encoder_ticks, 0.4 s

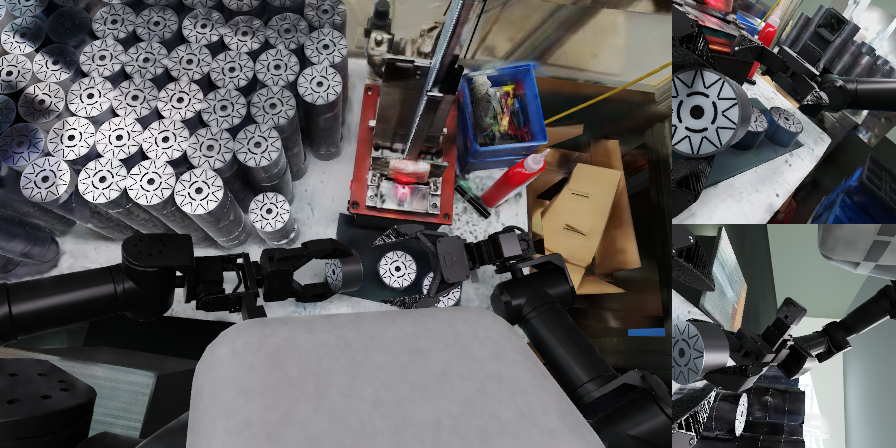R joints -19 -33 50 -70 -42 -36 85, 267 -23 128, -35 94 4, 94 34 7, 92. L joints -18 65 -71 -112 -22 -16 4, 274 20 79, 29 -90 -34, -64 8 -76, 76. Camera 147 20 849, 26 5 -96, 18 -98 0
1830,1669,2615,1257,1574,1641,3015,92,1838,2782,1243,774,1793,1867,2093,76

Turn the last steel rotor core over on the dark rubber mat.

1818,1646,2645,1260,1558,1632,3009,92,1812,2811,1259,598,1857,2095,1903,57
